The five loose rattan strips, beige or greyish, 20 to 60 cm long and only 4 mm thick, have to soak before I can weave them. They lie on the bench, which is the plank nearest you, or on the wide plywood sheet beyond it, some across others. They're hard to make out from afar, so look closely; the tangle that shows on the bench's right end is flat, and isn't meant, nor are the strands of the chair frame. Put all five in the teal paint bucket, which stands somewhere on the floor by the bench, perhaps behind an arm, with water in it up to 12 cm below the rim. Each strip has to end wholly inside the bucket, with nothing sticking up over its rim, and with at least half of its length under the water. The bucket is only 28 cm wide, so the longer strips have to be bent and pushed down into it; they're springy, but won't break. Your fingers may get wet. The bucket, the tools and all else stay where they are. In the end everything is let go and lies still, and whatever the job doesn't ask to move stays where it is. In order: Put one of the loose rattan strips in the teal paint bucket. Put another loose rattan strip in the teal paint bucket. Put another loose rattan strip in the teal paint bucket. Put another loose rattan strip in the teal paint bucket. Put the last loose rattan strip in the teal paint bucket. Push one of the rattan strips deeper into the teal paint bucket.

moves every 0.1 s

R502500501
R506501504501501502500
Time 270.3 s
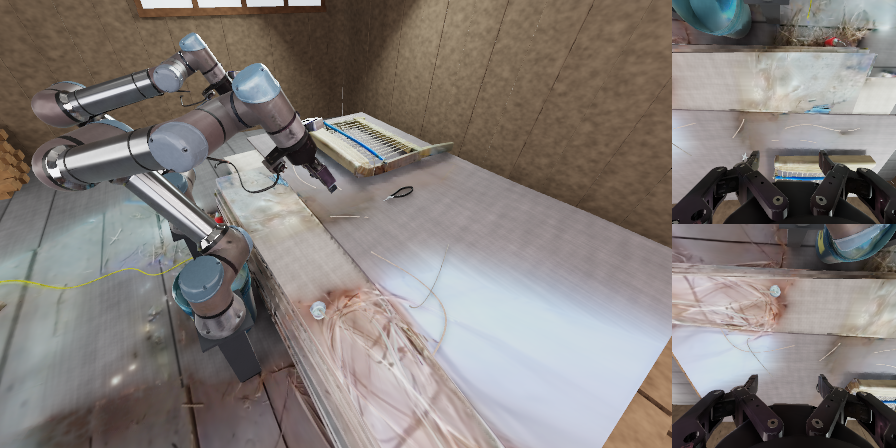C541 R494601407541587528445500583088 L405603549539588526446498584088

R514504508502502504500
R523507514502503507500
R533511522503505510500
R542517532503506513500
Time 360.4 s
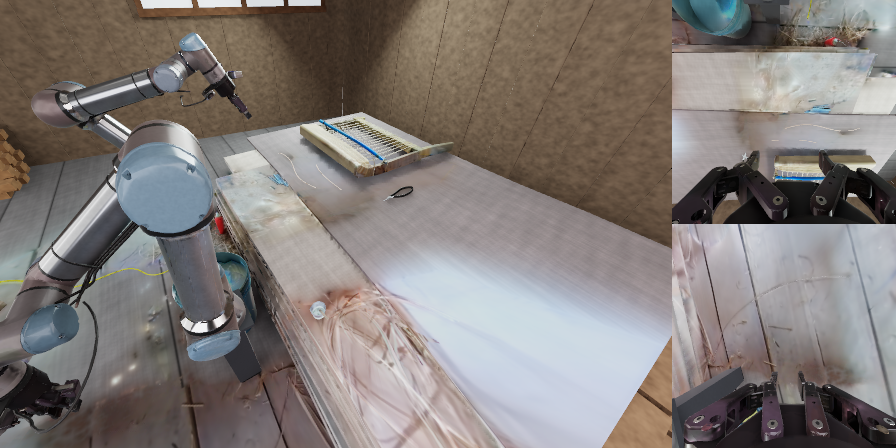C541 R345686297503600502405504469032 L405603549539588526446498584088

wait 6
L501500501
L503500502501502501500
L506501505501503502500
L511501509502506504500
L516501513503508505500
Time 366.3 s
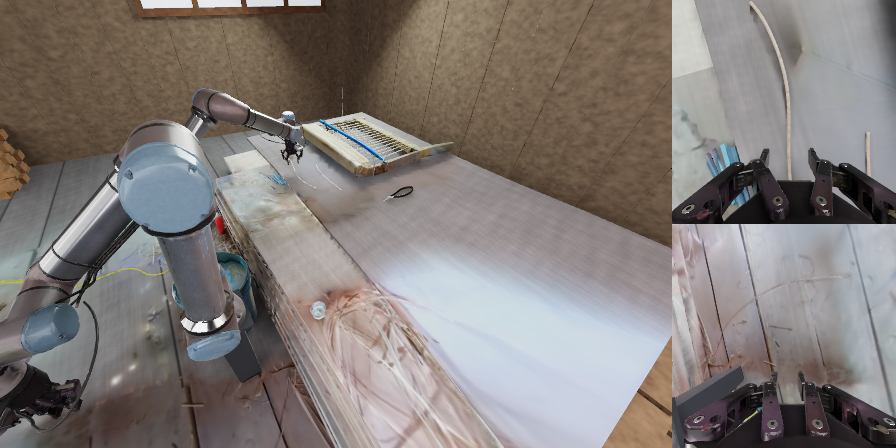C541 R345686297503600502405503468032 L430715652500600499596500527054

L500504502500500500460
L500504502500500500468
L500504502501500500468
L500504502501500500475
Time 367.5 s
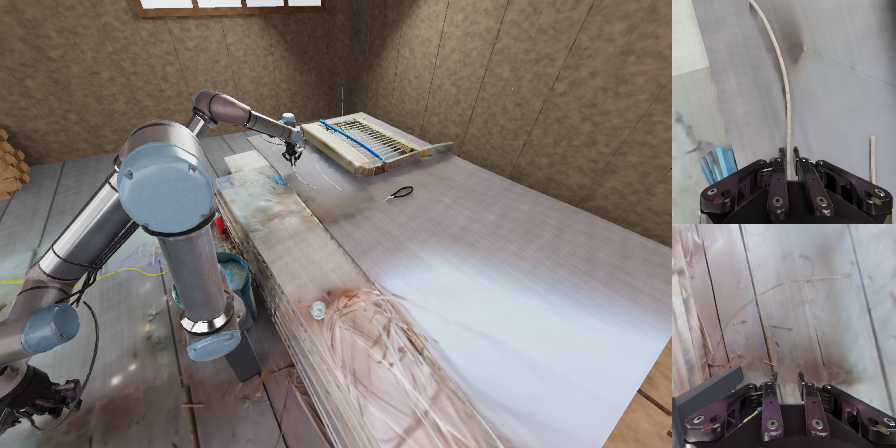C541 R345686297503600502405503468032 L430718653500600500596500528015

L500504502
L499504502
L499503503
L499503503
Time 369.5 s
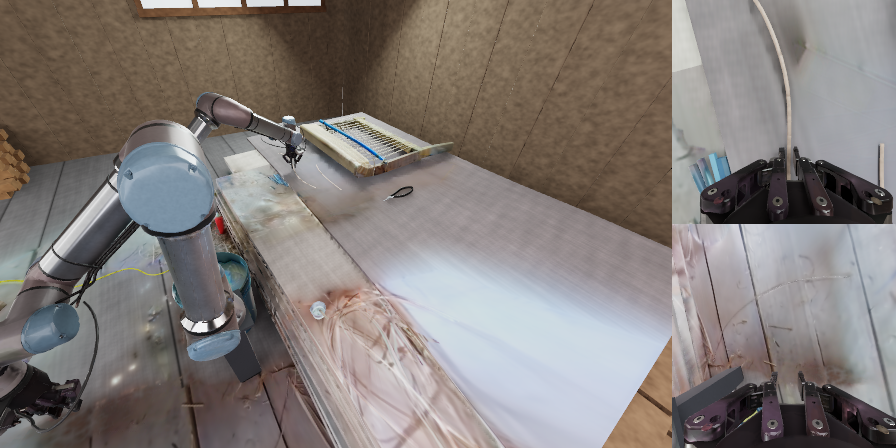C541 R345686297503600502405503468032 L430723655500600500596500529015

L500504500
L500504500
L500504500
L500504500
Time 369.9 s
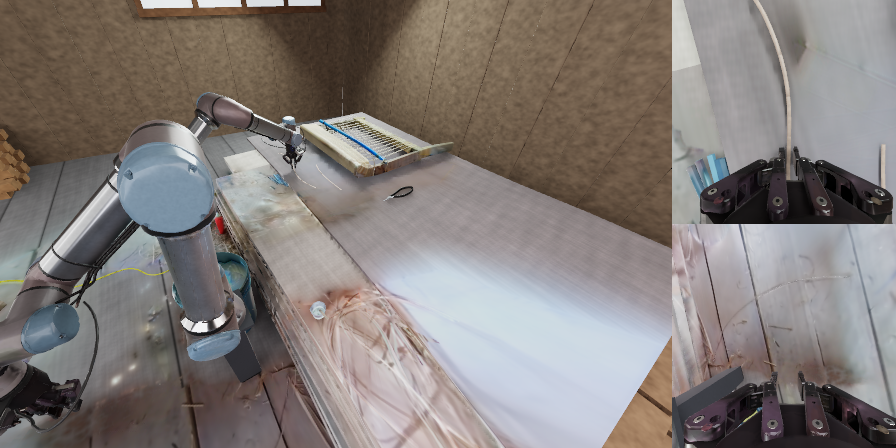C541 R345686297503600502405503468032 L430724655500600500596500529015

L500505500
L500505500
L500505500
L500505500
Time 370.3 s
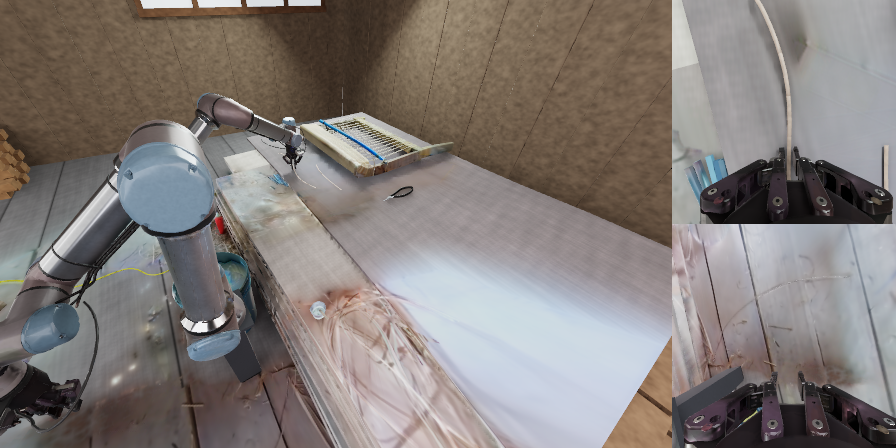C541 R345686297503600502405503468032 L430725655500600500596500529015

L500505500
L500504500
L500504500
L500504500
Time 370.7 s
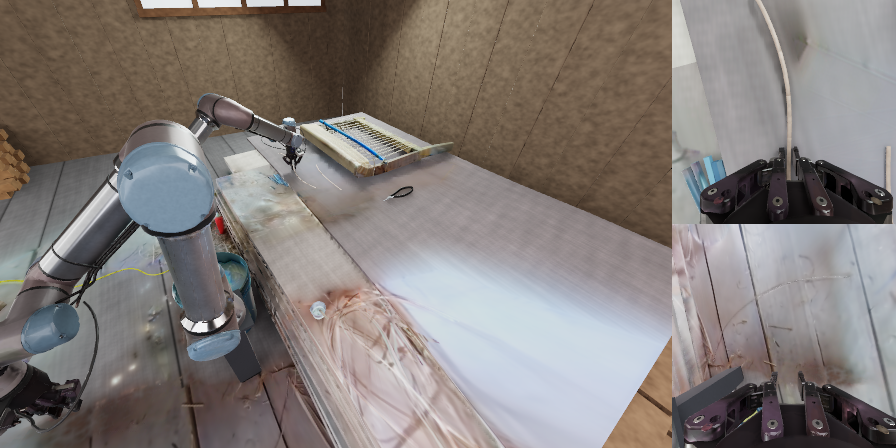C541 R345686297503600502405503468032 L430726655500600500596500529015

L500505500
L500500500
hold
L500499500
L499498499
L499498499
L500498499500500500485
L500498499500500500485
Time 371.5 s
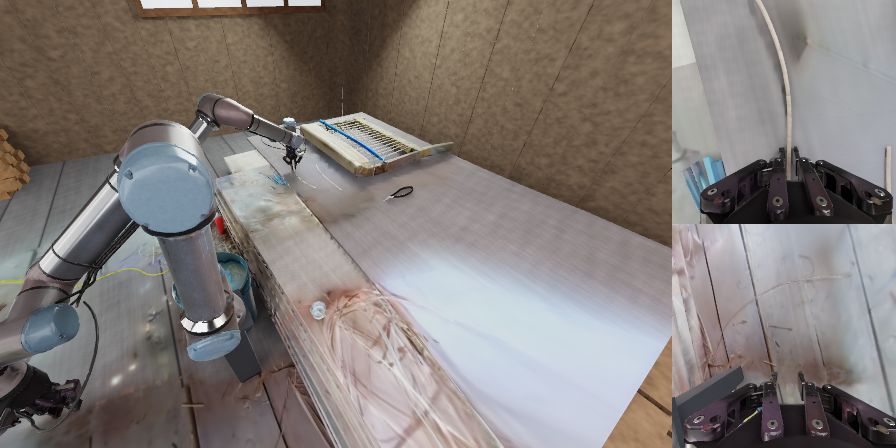C541 R345686297503600502405503468032 L430726655500600500596500529015

L500498500500500500485
hold
L500499500500500500495
hold
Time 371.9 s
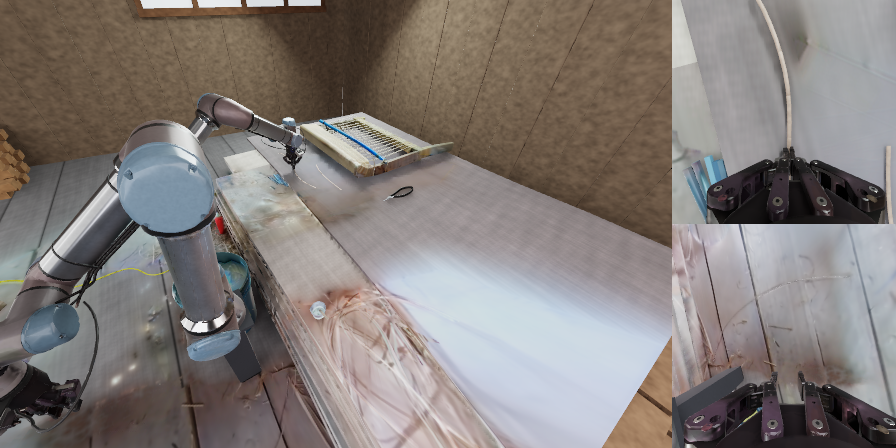C541 R345686297503600502405503468032 L430725655500600500596500529003

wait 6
L500477497500502500497
L501453494500503500497
L501433482500509500497
L503421471500515500497
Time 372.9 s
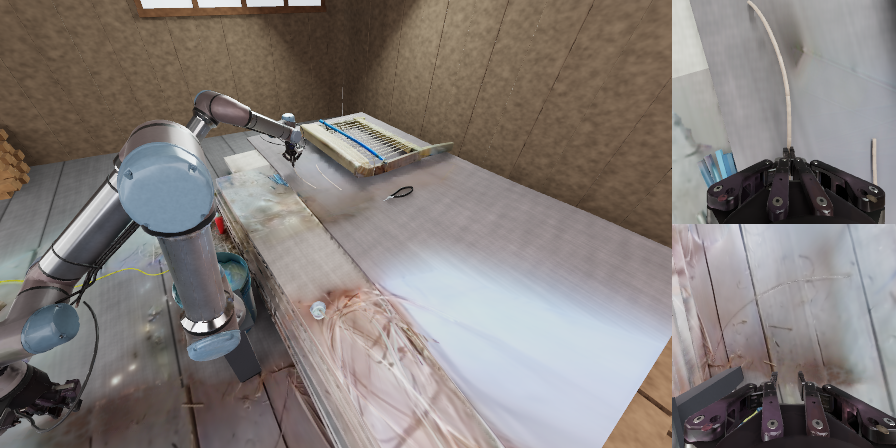C541 R345686297503600502405503468032 L430716653500600500597500526003

L504418458500521500497
L503437464500518500497
L503438458500521500497
L504438454500523500497
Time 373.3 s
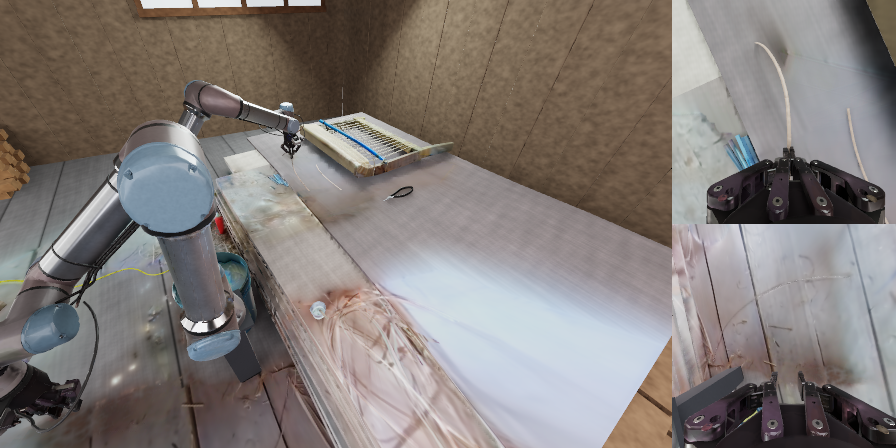C541 R345686297503600502405503468032 L431699644500600500599500511003

L504432448500527500497
L505427443500529500497
L504443455500523500497
L504442454500524500497
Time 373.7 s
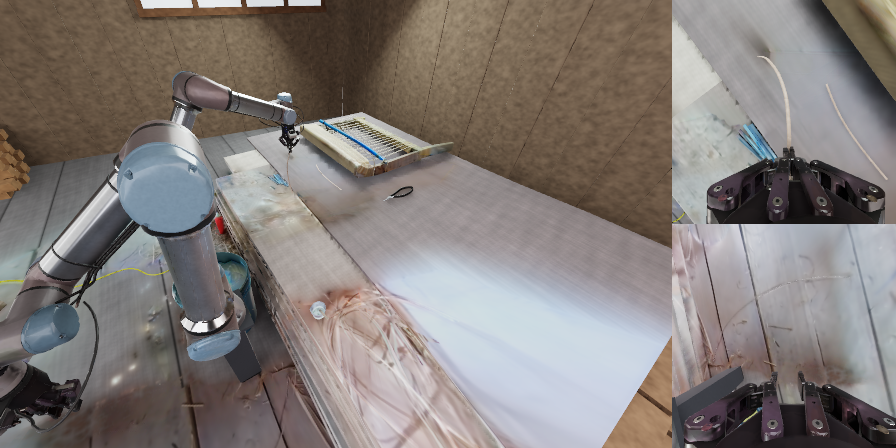C541 R345686297503600502405503468032 L432683633500600500599500489003

L504440452500525500497
L504433447500527500497
L503446457500522500497
L502462469500516500497
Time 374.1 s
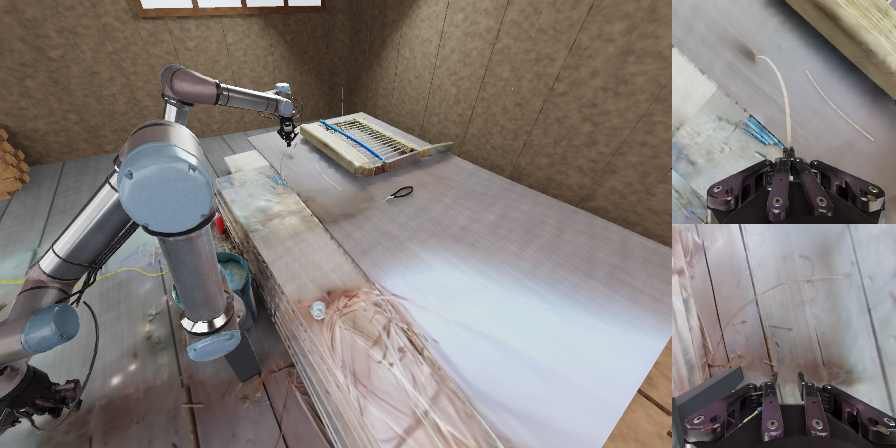C541 R345686297503600502405503468032 L432669622500600500595500469003

L501478482500509500497
L501489490500505500497
L501495495
L501498497
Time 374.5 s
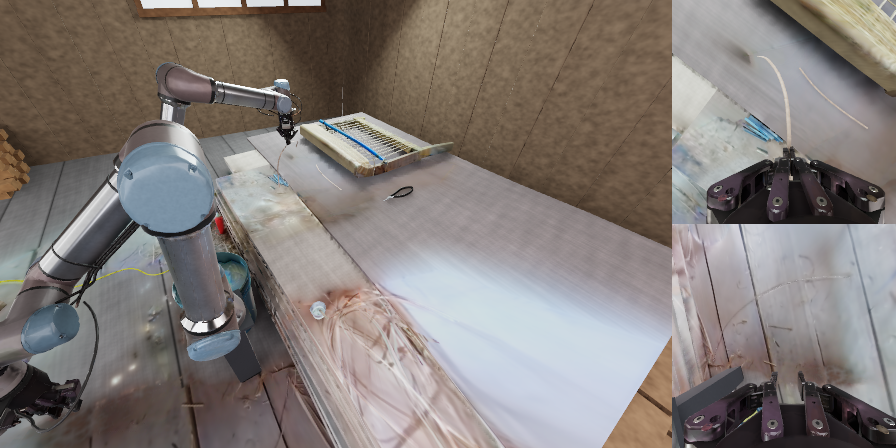C541 R345686297503600502405503468032 L433665618500600500593500464003

hold
hold
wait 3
L502501498
L509500490
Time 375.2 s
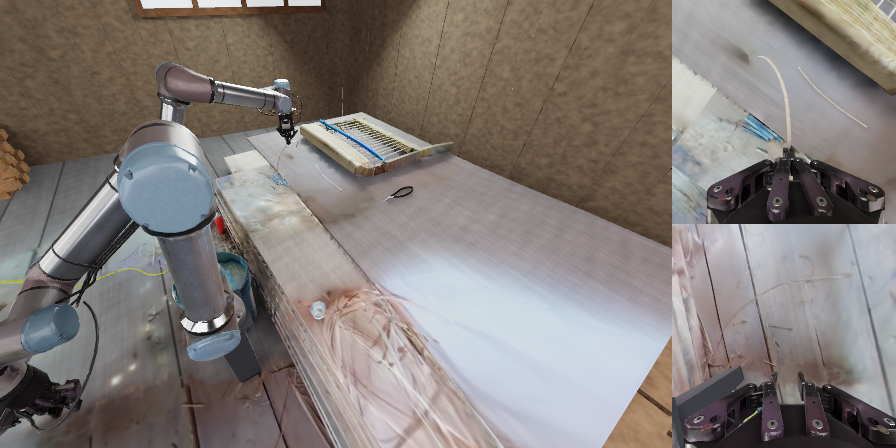C541 R345686297503600502405503468032 L433665618500600500593500463003

L519499475500501500497
L531498457499502500497
L543496437499504501497
L553495416499505501497
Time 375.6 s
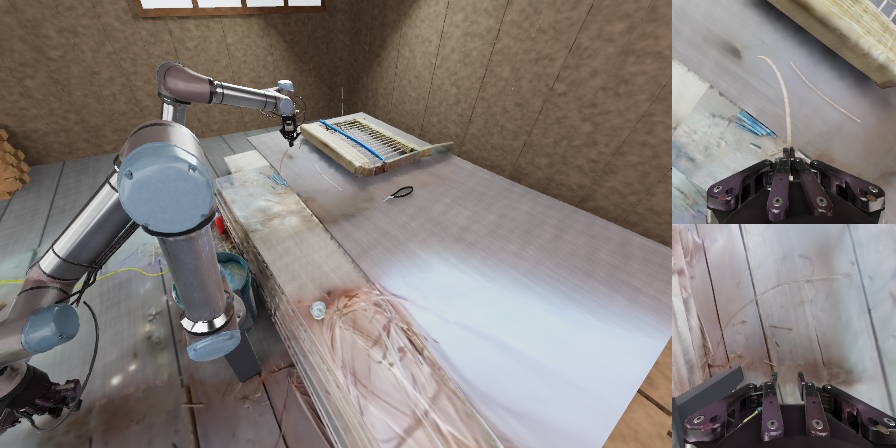C541 R345686297503600502405503468032 L439665609499600500592500462003

L559495395499507502497
L562494375499508502497
L547496399499506502497
L545496385500507502497
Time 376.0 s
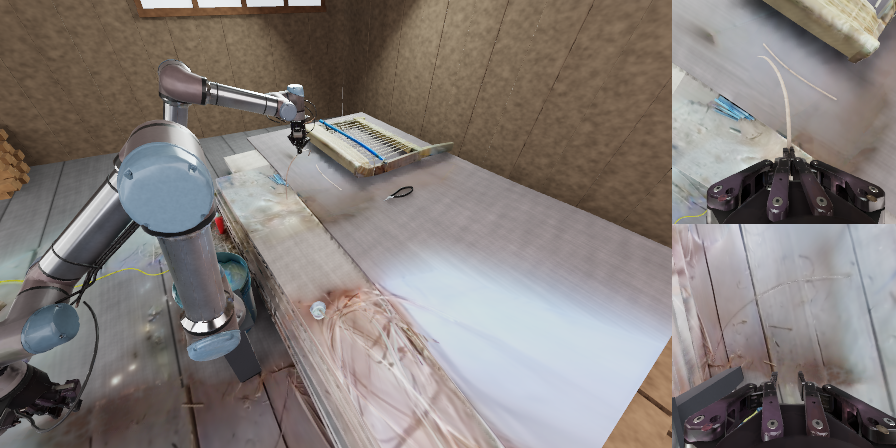C541 R345686297503600502405503468032 L454664583498600499590501457003

L540496370500508502497
L530497394500506502497
L527497374500507502497
L519498358500508502497
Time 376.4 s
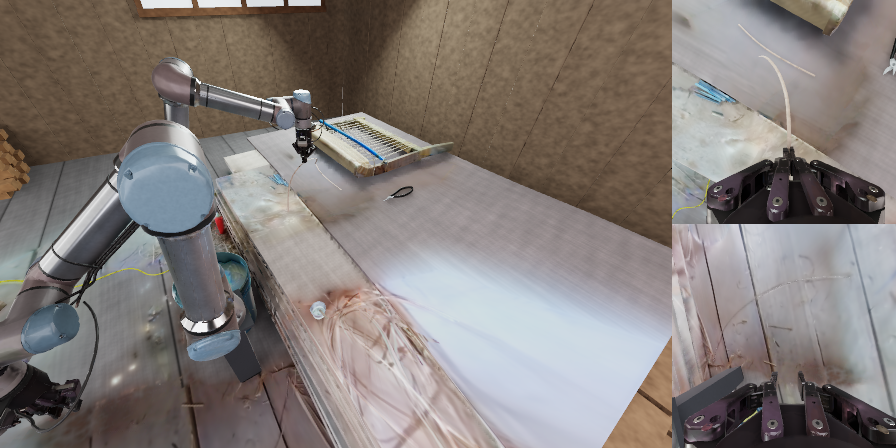C541 R345686297503600502405503468032 L462663555496600499587503452003

L513499384500507502497
L504500365501509502497
L493501352501510503497
L491501380501508502497
